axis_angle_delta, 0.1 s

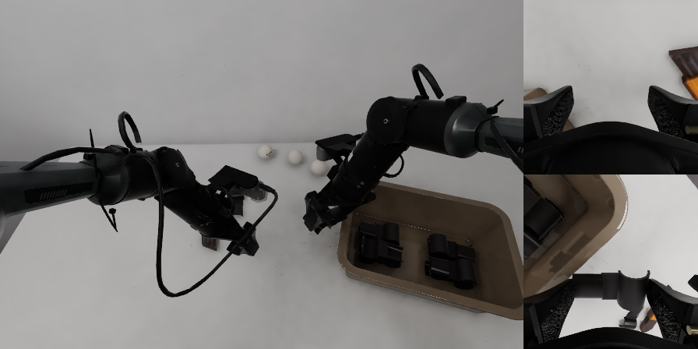R 317 -83 129, -2 27 -96, -51 82 25, 80. L 291 87 96, 6 -40 -92, 61 74 -28, 79. Camera 17 31 586, 66 1 -75, 0 -100 -2

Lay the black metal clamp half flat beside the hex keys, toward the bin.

right position: -1.1 5.5 1.3; rotation: 0.16 0.39 -0.91 12.5; gripper: 6.8
left position: -1.4 -1.8 3.0; rotation: -0.62 -0.41 -0.67 17.1; gripper: 8.0
